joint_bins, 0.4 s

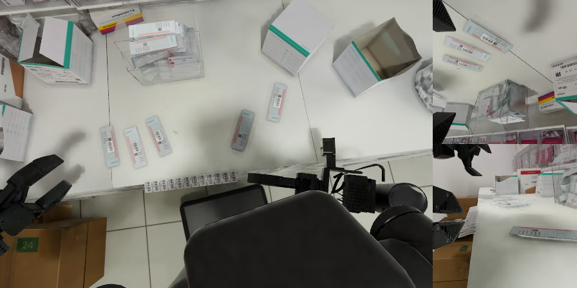R joints 47 -16 -27 -135 -109 74 -3, 169 -76 45, 34 90 -28, -9 -26 -96, 10. L joints 64 46 68 -120 164 56 34, 288 346 153, 58 -60 -54, 37 -39 84, 103. Camera 165 28 695, 18 -4 -98, -22 -97 0

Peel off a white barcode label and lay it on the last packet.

126 133 129 129 128 134 125 27 128 128 128 128 128 128 128 255
